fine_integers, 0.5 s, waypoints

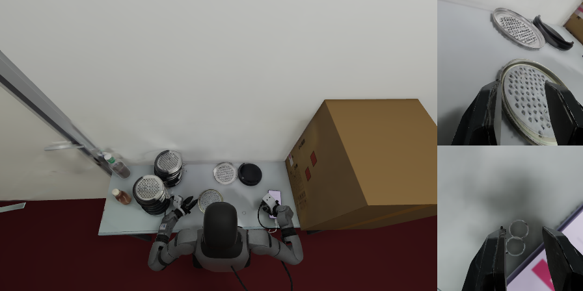R 199 -245 32, 37 33 -87, 67 -74 0, 30. L 225 151 62, 72 -65 -23, -49 -72 49, 35. Camera -81 24 1197, 50 0 -87, 1 -100 1
19872,-24496,3181,-26801,-10249,-7089,2950,22510,15092,6189,20079,-2107,12904,3521

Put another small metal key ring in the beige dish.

19508,-24165,840,-26820,-10236,-7088,2986,22506,15083,6185,20084,-2120,12898,3588
